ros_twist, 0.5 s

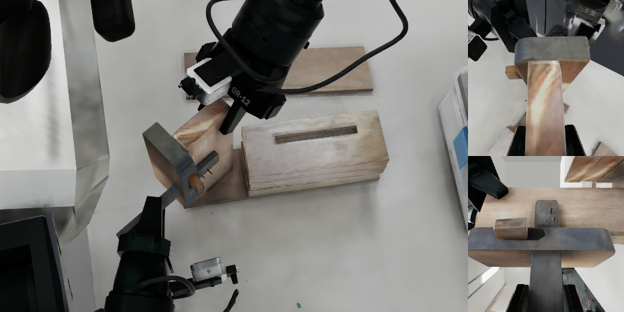R 106 -25 124, 28 96 0, 0 0 -100, 29. L 215 68 193, -53 -34 -77, -54 84 0, 28. Camera 161 -311 988, 7 37 -93, 98 -19 0

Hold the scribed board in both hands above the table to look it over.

right_twist: {linear: {x: 0.004, y: 0.002, z: -0.022}, angular: {x: 0.00, y: 0.00, z: 0.00}}
right_gripper: {position: 0.013}
left_twist: {linear: {x: 0.000, y: 0.000, z: 0.000}, angular: {x: 0.00, y: 0.00, z: 0.00}}
left_gripper: {position: 0.013}
